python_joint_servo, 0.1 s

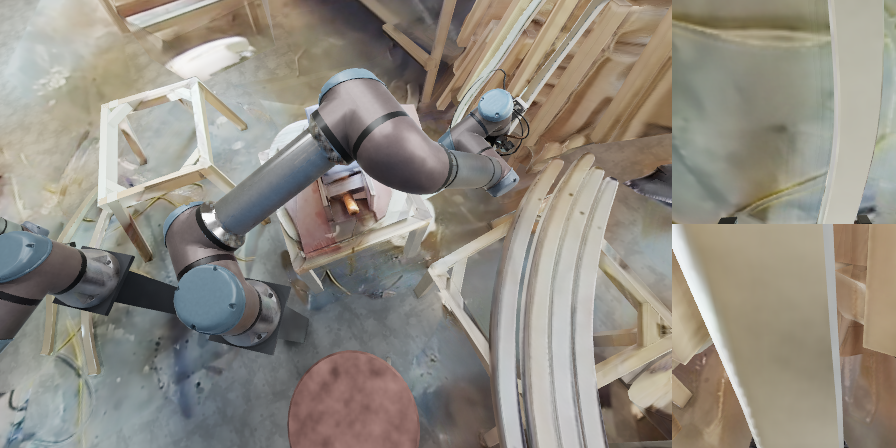R joints 40 -20 62 -160 -85 -181, 696 -819 366, 36 -29 -89, -72 -69 -6, 36. L joints 168 -18 109 -183 -123 66, 117 720 194, 54 -8 -84, -15 97 -18, 63. Camera -30 -523 1264, 36 17 -92, 21 -97 -10
right.servo_j([0.693, -0.346, 1.079, -2.791, -1.486, -3.158])
right.gripper.move(0.036)
left.servo_j([2.929, -0.313, 1.898, -3.201, -2.141, 1.155])
left.gripper.move(0.063)

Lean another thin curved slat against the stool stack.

right.servo_j([0.692, -0.342, 1.076, -2.795, -1.487, -3.157])
right.gripper.move(0.000)
left.servo_j([2.995, -0.163, 1.701, -3.114, -2.071, 1.111])
